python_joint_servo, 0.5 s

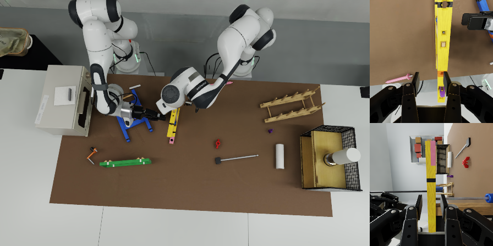R joints 0 9 5 -138 103 100 -56, 497 -89 191, 18 98 1, -2 1 -100, 34. L joints -15 21 -34 -78 3 81 -35, 437 -4 270, -26 5 -96, -17 -99 -1, 43. Camera 875 42 1449, -27 -1 -96, -4 100 0
right.servo_j([0.001, 0.149, 0.086, -2.415, 1.794, 1.740, -0.984])
right.gripper.move(0.034)
left.servo_j([-0.255, 0.360, -0.597, -1.360, 0.046, 1.408, -0.609])
left.gripper.move(0.043)

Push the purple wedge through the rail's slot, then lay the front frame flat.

right.servo_j([0.009, 0.123, 0.088, -2.443, 1.813, 1.767, -1.008])
left.servo_j([-0.230, 0.441, -0.561, -1.233, 0.127, 1.198, -0.406])
